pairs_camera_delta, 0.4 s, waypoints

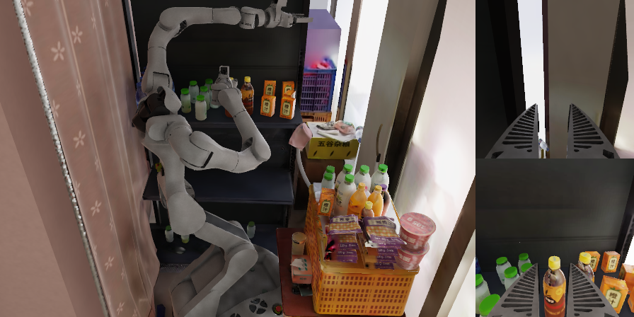R -44 -383 2057, 10 -34 94, 99 5 -9, 54. L 326 -673 2003, 84 -16 52, 53 48 -70, 58. Camera 1661, 0 -83 -56

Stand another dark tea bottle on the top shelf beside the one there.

R: position x=-1 y=+10 z=-24 rotation rx=-0.4 ry=+0.0 rz=-0.1 grip=+2 | L: position x=+0 y=+0 z=+0 grip=+1
